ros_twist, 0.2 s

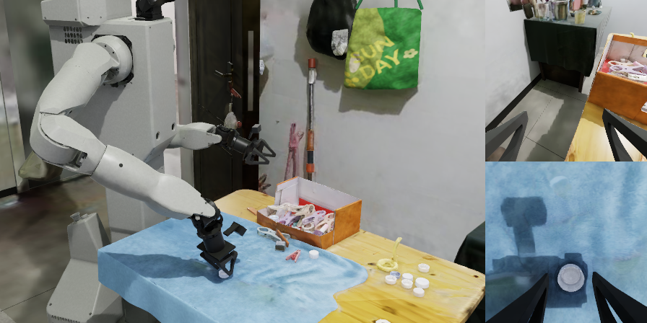R 506 -368 24, 15 29 -95, 88 -48 0, 51. L 450 248 155, 95 2 -32, 1 -100 -1, 89. Camera 1060 -1711 889, -32 88 -34, 94 35 0

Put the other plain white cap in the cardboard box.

right_twist: {linear: {x: -0.001, y: -0.001, z: -0.029}, angular: {x: 0.00, y: 0.00, z: 0.00}}
right_gripper: {position: 0.051}
left_twist: {linear: {x: 0.000, y: 0.000, z: 0.000}, angular: {x: 0.00, y: 0.00, z: 0.00}}
left_gripper: {position: 0.089}
